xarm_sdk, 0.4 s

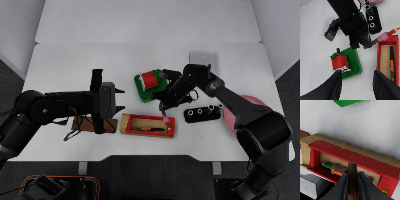R 301 -52 131, -12 40 -91, 9 -90 -42, 12. L 235 84 341, 38 -62 -69, -88 -2 -47, 37. Camera -4 -4 876, 41 0 -91, 0 -100 0
right.set_servo_cartesian([301.0, -51.8, 131.2, -155.4, 4.0, 7.7])
right.set_gripper_position(103)
left.set_servo_cartesian([235.3, 83.8, 340.8, -145.7, -33.4, -109.3])
left.set_gripper_position(313)

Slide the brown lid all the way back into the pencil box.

right.set_servo_cartesian([291.9, -27.6, 130.4, -159.3, -3.1, 26.8])
right.set_gripper_position(0)
left.set_gripper_position(325)
